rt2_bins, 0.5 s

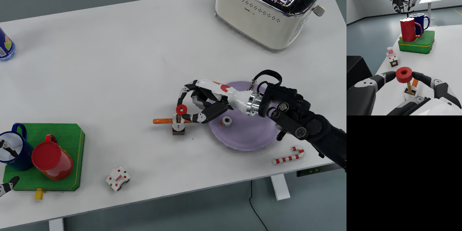R 476 -69 139, -25 95 -21, 97 22 -14, 25, tips -8 108 204, -9 157 208, -16 119 145, -37 124 145, -55 128 144. L 393 308 184, -5 -62 -78, 98 -19 8, 44, tips -16 112 185, -12 183 187, 1 134 131, 21 141 129, 39 150 128. Camera 148 9 948, 37 -7 -93, -18 -98 0

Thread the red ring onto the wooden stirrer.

0 131 130 124 132 131 125 255 128 128 128 128 128 128 128 128 128 128 128 128 128 128 128 128 128 128 128 128 128 120 128 128 128 128 128 128 128 128 128 128 128 128 128 128 128
